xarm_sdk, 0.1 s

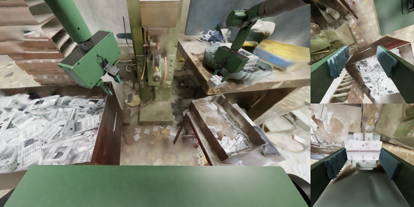R 677 -385 867, 1 0 -100, 93 38 1, 62. L 434 158 1004, 16 -6 -99, -91 37 -17, 55. Base. Head 0 50. Camera 138 0 1259, 64 1 -77, 1 -100 0
right.set_servo_cartesian([676.8, -385.5, 866.6, 179.7, 0.1, 112.2])
right.set_gripper_position(609)
left.set_servo_cartesian([434.4, 157.8, 1004.1, -170.1, 0.3, -111.9])
left.set_gripper_position(539)
base.move(0.0, 0.0, 0.0)
head.move(0.0, 50.1)

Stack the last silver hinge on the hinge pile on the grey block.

right.set_servo_cartesian([676.9, -385.6, 864.4, 179.6, 0.1, 112.2])
right.set_gripper_position(497)
left.set_servo_cartesian([434.6, 157.9, 1004.2, -170.1, 0.2, -111.9])
left.set_gripper_position(547)
